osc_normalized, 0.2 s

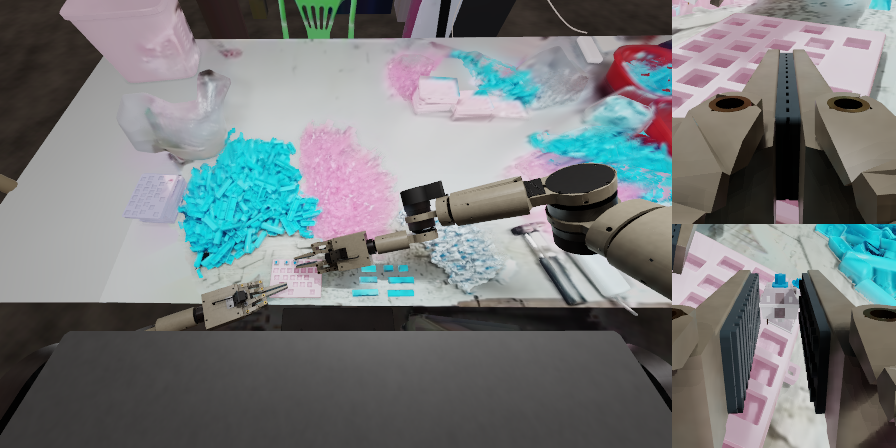R 331 96 52, -9 93 -35, 89 23 39, 14. L 269 148 24, 36 -91 -20, -93 -37 0, 0. Base. Head 0 66. Camera 172 1 640, 41 0 -91, 0 -100 -1

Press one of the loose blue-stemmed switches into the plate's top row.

[0.017, 0.067, -0.061, 0.143, 0.397, -0.180, 0.73, 0.000, 0.000, 0.000, 0.000, 0.000, 0.000, 1.00, 0.000, 0.000, 0.000, 0.000, 0.000]
